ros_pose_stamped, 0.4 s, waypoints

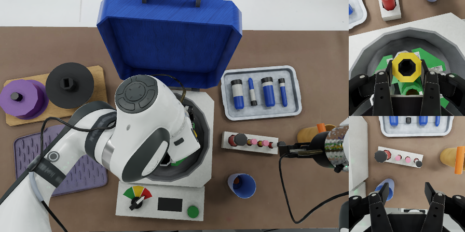R 448 -319 272, 0 0 -100, 7 -100 0, 67. L 488 -45 197, -13 -31 -94, -95 30 3, 43. Camera 444 9 851, 16 -2 -99, 0 -100 2
right_pose: {position: {x: 0.4483, y: -0.3188, z: 0.2715}, orientation: {x: 0.999, y: 0.034, z: 0.001, w: 0.002}}
right_gripper: {position: 0.0666}
left_pose: {position: {x: 0.4878, y: -0.0451, z: 0.1970}, orientation: {x: 0.586, y: -0.792, z: 0.088, w: 0.147}}
left_gripper: {position: 0.0430}

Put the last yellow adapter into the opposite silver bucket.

right_pose: {position: {x: 0.4483, y: -0.3187, z: 0.2715}, orientation: {x: 0.999, y: 0.034, z: 0.001, w: 0.002}}
right_gripper: {position: 0.0663}
left_pose: {position: {x: 0.4906, y: -0.0464, z: 0.1768}, orientation: {x: 0.586, y: -0.792, z: 0.094, w: 0.147}}
left_gripper: {position: 0.0028}
